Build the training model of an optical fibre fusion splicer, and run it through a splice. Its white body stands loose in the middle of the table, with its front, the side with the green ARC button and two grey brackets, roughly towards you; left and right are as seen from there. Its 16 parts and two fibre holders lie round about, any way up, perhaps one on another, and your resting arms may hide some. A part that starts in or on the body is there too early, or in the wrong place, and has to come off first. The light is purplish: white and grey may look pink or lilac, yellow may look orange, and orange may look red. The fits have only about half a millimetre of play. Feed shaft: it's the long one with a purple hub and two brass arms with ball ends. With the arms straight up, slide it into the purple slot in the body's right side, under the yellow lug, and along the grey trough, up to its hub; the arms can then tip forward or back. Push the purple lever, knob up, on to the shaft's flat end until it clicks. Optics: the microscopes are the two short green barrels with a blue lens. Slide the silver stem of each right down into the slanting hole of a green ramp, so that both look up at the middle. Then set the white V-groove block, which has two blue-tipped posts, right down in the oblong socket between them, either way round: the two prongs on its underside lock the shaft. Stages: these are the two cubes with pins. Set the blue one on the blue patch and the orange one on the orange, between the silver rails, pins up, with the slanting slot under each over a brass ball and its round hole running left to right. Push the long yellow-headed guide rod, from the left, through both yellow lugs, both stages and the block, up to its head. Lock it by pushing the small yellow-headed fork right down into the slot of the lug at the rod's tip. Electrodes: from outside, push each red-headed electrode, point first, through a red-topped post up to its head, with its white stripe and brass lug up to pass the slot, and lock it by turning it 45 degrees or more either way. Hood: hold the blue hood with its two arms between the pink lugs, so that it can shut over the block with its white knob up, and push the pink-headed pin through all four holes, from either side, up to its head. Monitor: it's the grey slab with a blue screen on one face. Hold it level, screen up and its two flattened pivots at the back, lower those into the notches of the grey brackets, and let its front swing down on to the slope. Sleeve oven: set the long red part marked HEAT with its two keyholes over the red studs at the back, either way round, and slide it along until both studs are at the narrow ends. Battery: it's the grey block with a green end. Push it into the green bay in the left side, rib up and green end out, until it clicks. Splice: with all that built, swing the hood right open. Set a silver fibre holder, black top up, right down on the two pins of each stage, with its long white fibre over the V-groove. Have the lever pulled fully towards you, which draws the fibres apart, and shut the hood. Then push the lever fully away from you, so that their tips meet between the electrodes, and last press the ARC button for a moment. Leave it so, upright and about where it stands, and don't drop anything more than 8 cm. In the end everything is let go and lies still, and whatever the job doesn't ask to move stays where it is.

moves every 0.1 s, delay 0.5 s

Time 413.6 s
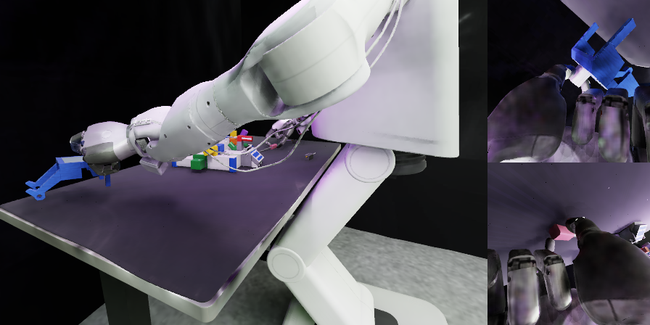C515 R536559539472590465578499437032e642486521 L412533392437549560428494430017e521488331

hold
R499500499500500500476
R500500500500501500476
R500500500500501500493
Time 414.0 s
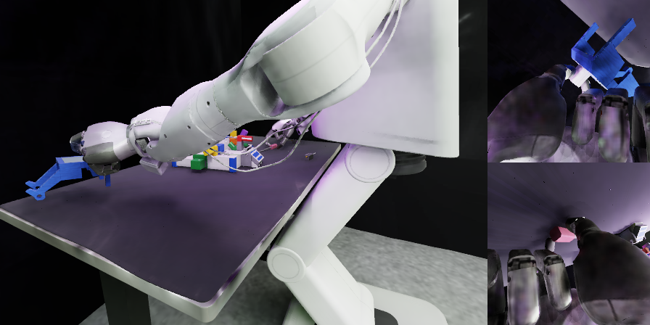C515 R536560539472589465578500437032e641487521 L412533392437549560428494430017e521488331

R500500500500500500494
R500500500500500500494
R500494500
R500488500
R500492500
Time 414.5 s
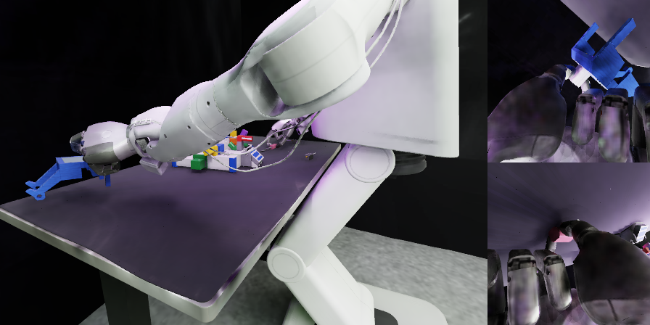C515 R536560539472589465577500437015e642487521 L412533392437549560428494430017e521488331

R501492500
R501488500
R500487501
R500488500
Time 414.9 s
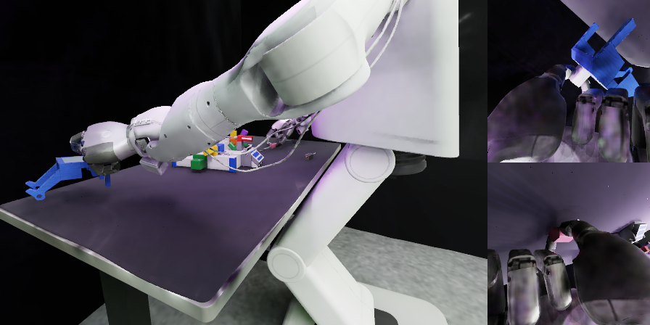C515 R535557539472589465577500437015e642486522 L412533392437549560428494430017e521488331

R500493500
hold
hold
hold
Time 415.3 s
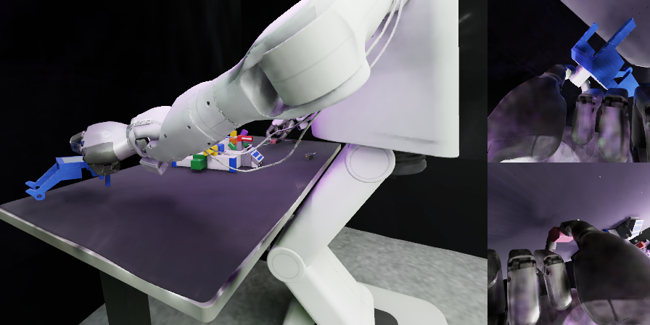C515 R535553538472589465577500437015e643483523 L412533392437549560428494430017e521488331

L500500507499502500490e499501503
L499502525497508502490e495506511
L500503551495517505490e490511523
L504503578493525507490e485513534
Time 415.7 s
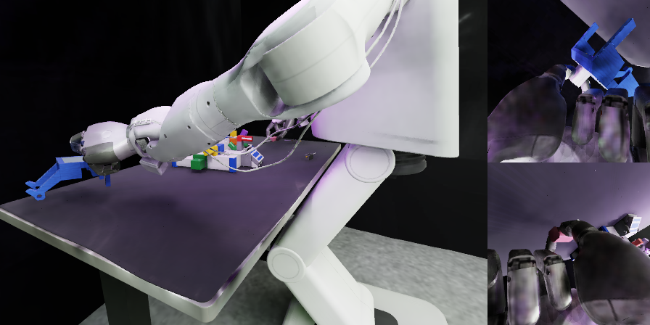C515 R535551538472589465577500437015e644482523 L412533392437549560428494430017e520489333

L511502599490532508490e479512546
L521498615488538509490e476507555
L532494623485541510490e474499563
L542492620482543511490e474489567
L548488608480544510490e476479569
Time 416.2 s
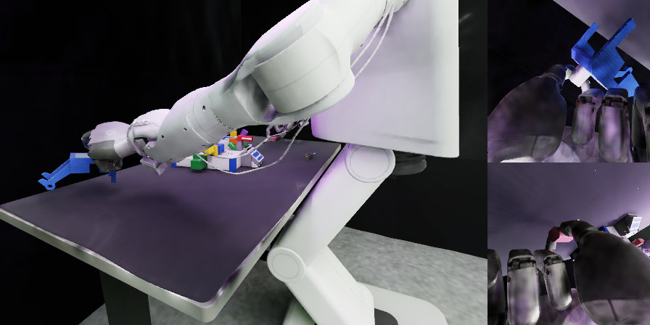C515 R535551538472589465577500437015e644482523 L412535412450551569415484450017e516491342

L548485589477541510490e481471567
L543483568476536511490e487466561
L535482548477529510490e492465553
L524481530479522508490e497467542
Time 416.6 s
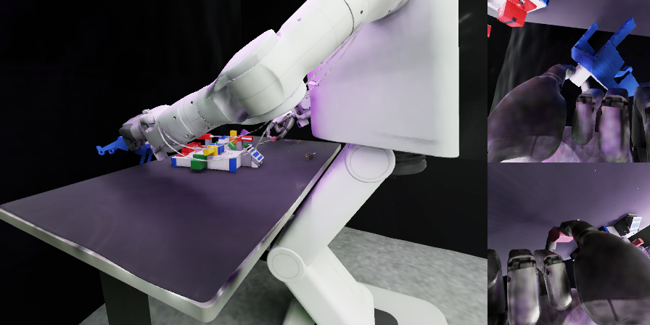C515 R535551538472589465577500437015e644482523 L425535462487565575407466513017e507491366

L515483517484515507490e500474531
L508489509491508504490e500485517
L503496503496503501490e500494507
hold
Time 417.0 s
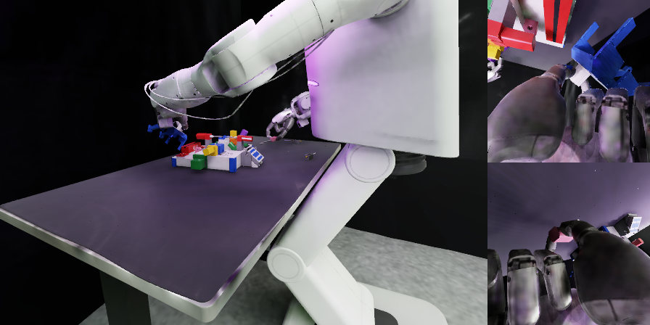C515 R535551538472589465577500437015e644482523 L443529492511588546435471570017e500479390

hold
hold
hold
R498500501e498501500
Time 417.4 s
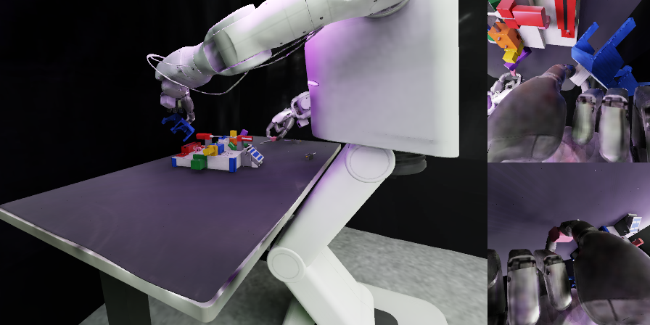C515 R535551538472589465577500437015e644482523 L447524496511595530447480583017e500471401

R491499502497501501490e493504501
R481496503493503501490e485507503
R472492504491503502490e477509505
R464488504489503503490e471509506
R457483502488502504490e465508507
R453477500488500504490e461505508
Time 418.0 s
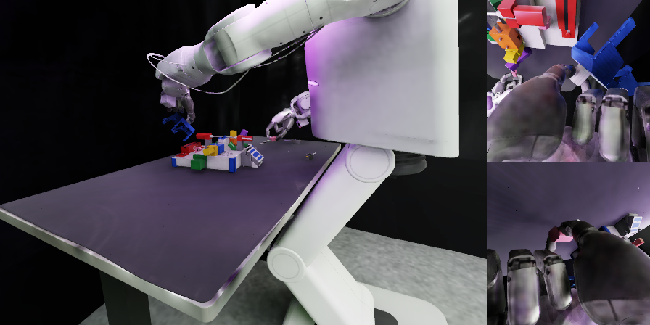C515 R534551539471589464577499436015e642483524 L447524496511595530448480583017e500471401

R451470499488499505490e459501508
R452466499489499505490e460496508
R457466498491498504490e463493507
R463467498493498504490e468491506
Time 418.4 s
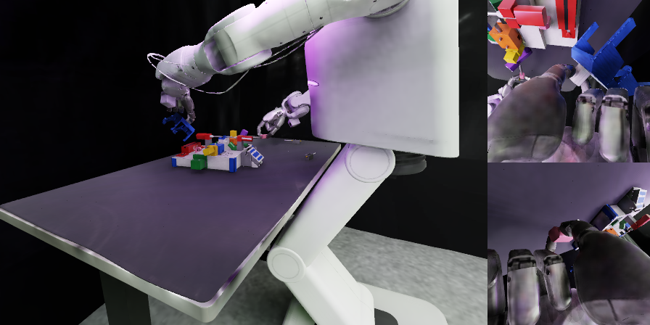C515 R520547540467581451574490433015e630486526 L447524496511595530448480583017e500471401

R472473498495498503490e476492504
R484483498498499501490e486495502
R494493498e495498501
hold
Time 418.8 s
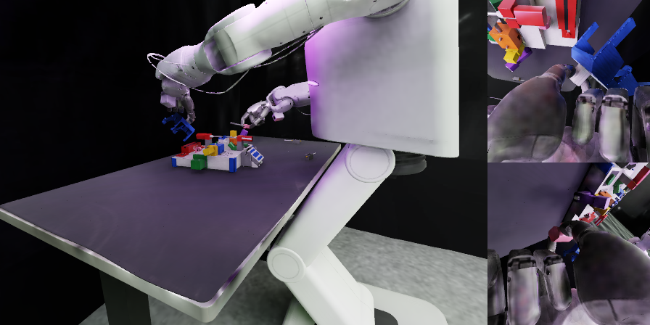C515 R500534540463569438576483437015e615485529 L447524496511595530448480583017e500471401

hold
hold
hold
R497504498500499501490e495501499
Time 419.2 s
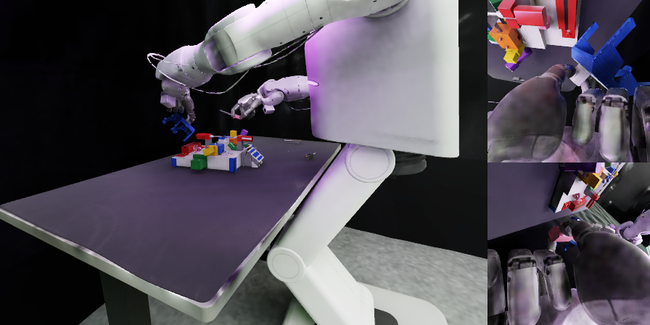C515 R493526539463566434577482439015e607483530 L447524496511595530448480583017e500471401

R488516492503496501490e484503496
R478529483507493500490e471504492
R472535475510489501490e461503489
R471535472513485501490e455500486
R473531472516483500490e454496484
R476523475517482500490e458493484
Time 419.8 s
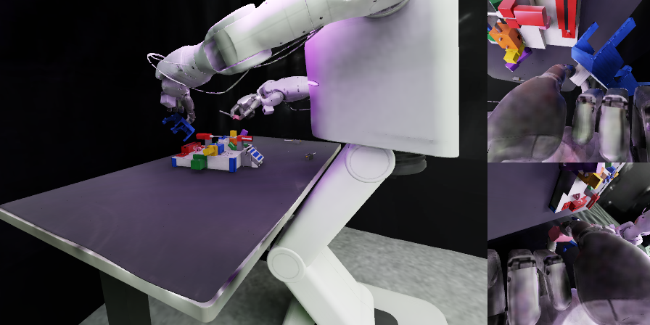C515 R491530538464567435578484440015e603483529 L447524496511595530448480583017e500471401

R483515482514485500490e467493486
R490507489509490500490e480495491
R496502496503496500490e492498496
hold
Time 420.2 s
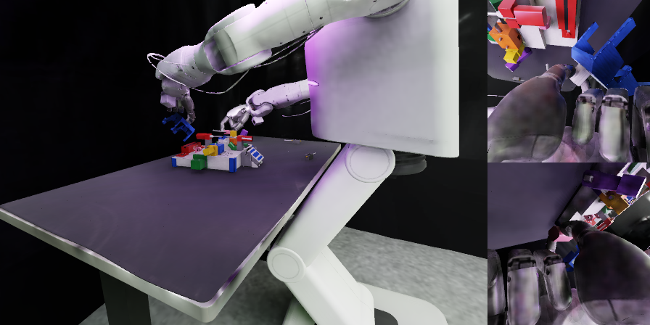C515 R480545527477579443589494455015e588483524 L447524496511595530448480583017e500471401

hold
hold
hold
L499499500500500502490e499500497
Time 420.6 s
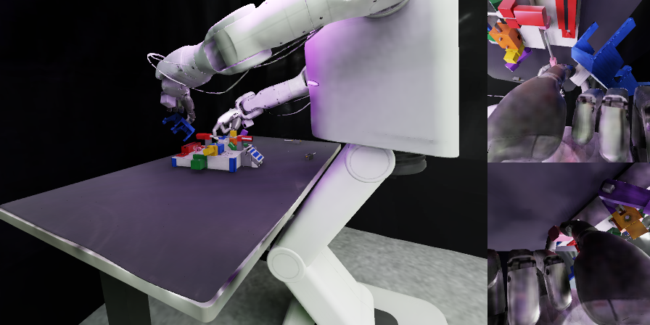C515 R475550522485587452595499469015e578481520 L447524496511595530448480583017e500471401

L498494502500500505490e497499495
L496488505500501509490e496496493
L497484507500502512490e494493491
L499481508500502515490e492491487
L503481508500502517490e491489484
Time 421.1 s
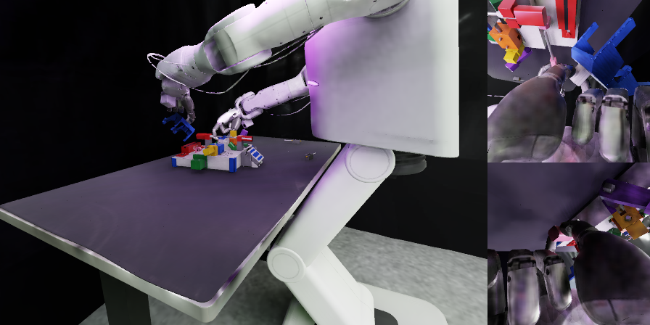C515 R475550522485586452595499469015e577481520 L447524496510595530448479583017e499471400

L509482506501503517490e490488482
L515486503501503516490e491487480
L521491500501504515490e491486480
L525497496501504513490e492486479
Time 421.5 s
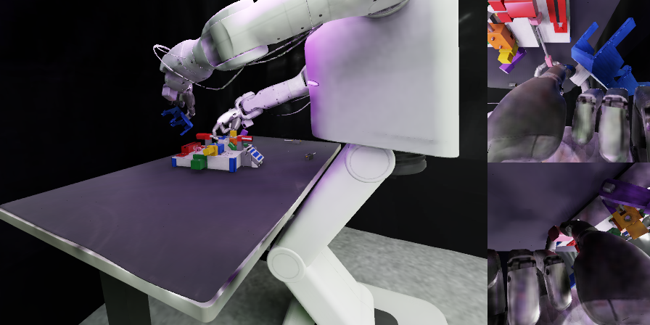C515 R475550522485586452595499469015e577481520 L446518499494595529454471584017e497468397

L529502490501504512490e493487478
L532506486501503509490e495488478
L532508483501503507490e496488480
L531509481501502504490e497489481
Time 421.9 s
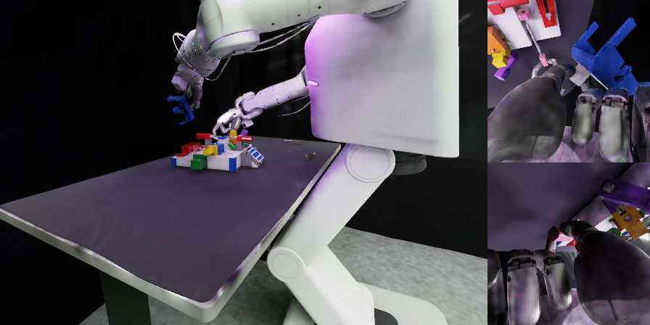C515 R475550522485586452595499469015e577481520 L452511501473591531467461586017e493463389

L528509481501502502490e498491483
L524508482e499493486
L518506486e499494490
L511504491500500501490e500497494
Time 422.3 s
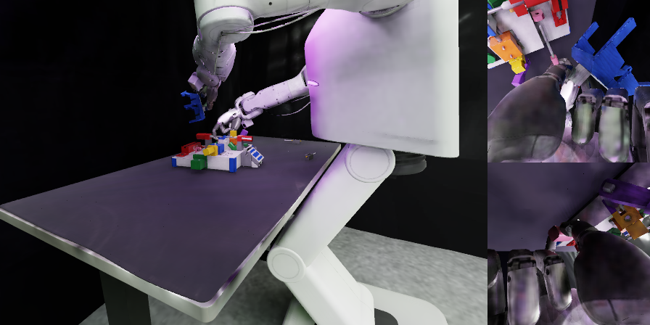C515 R475550522485586452595499469015e577481520 L466514496462586534478456587017e491458380

L505501496e500499497
hold
hold
hold
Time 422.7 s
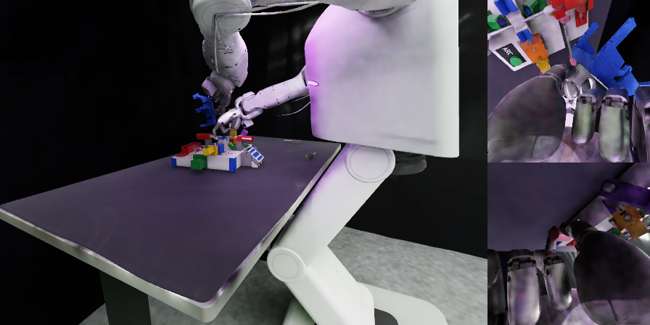C515 R475550522485586452595499469015e577481520 L476517489461585535481455587017e490454375

hold
hold
hold
hold
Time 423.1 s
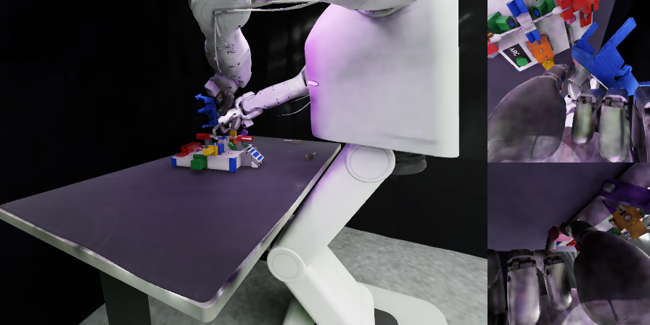C515 R475550522485586452595499469015e577481520 L477517489460585535481455587017e490454374

R500499499
R499499498500501501490
R499500498
R500500497500501500490
R500500497500502500490
R500500497
R499500497
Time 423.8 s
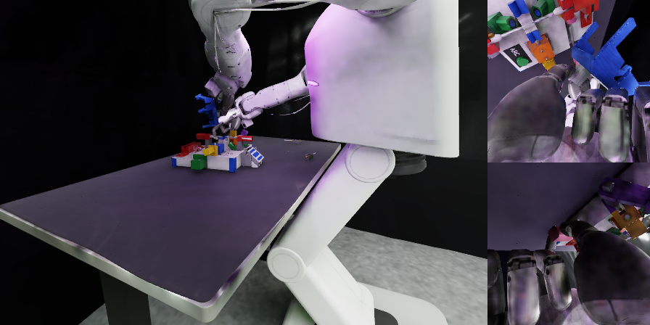C515 R475549522484586452595500468015e578481520 L477517489460585535481455587017e490454374

hold
hold
hold
hold
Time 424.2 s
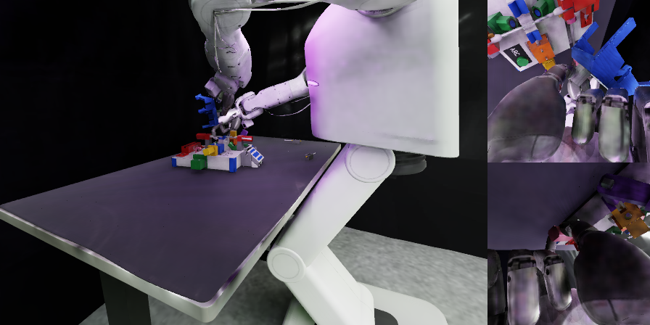C515 R475549520483586453594500467015e579482520 L477517489460585535481455587017e490454374

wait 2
R500500498
R499500497
hold
R500500498
R499500497
hold
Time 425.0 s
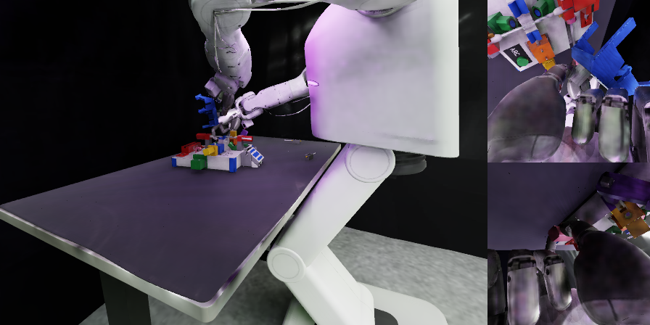C515 R474549519483586453594500467015e579482520 L477517489460585535481455587017e490454374

hold
hold
hold
hold
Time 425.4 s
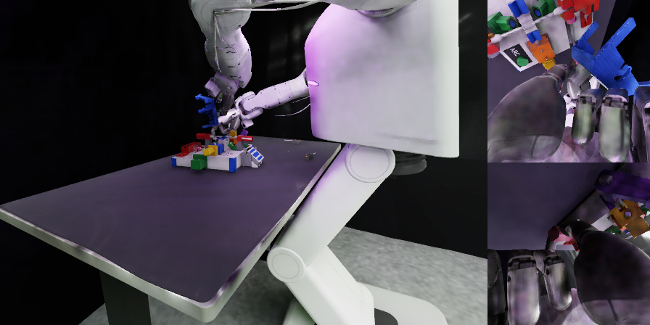C515 R474549519483586453594500466015e579482520 L477517489460585535481455587017e490454374

R500500499
R500500497
R500500498
hold
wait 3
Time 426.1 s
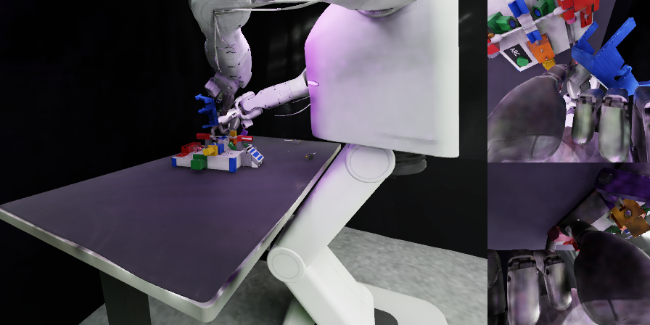C515 R474549518483586453594500466015e579482520 L477517489460585535481455587017e490454374

L502500501502499497490e500503499
L508499502505496490490e501511495
L515497503508492481490e503520491
L518495502511488474490e505527487
L516493499513485469490e508532482
L511492495513483466490e511534479
L504491490512481464490e514534476
